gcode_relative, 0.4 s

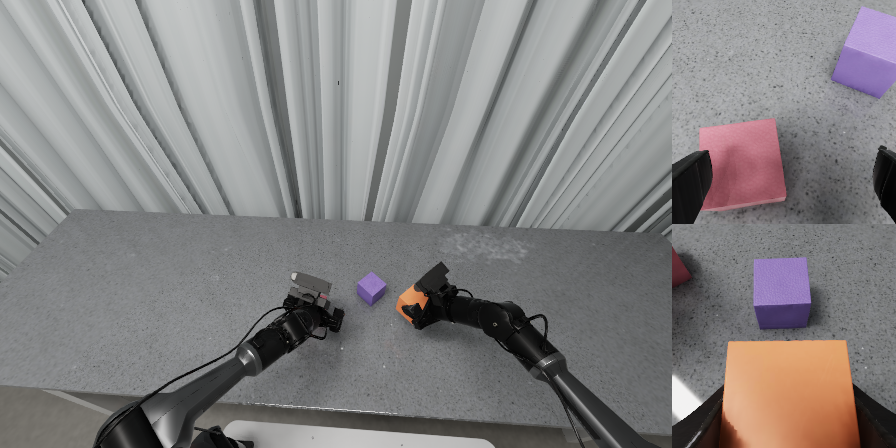R 313 -116 136, 50 47 -73, 68 -73 -1, 56. L 312 119 103, 64 -28 -71, -36 -93 4, 98. Camera -52 62 780, 70 4 -71, 5 -100 0

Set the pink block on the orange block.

T1 G91 G1 X0.0 Y0.0 Z0.0 A0.0 B0.0 C0.0 S41.6
T2 G91 G1 X-9.1 Y14.3 Z1.1 A0.2 B-0.4 C3.4 S99.8
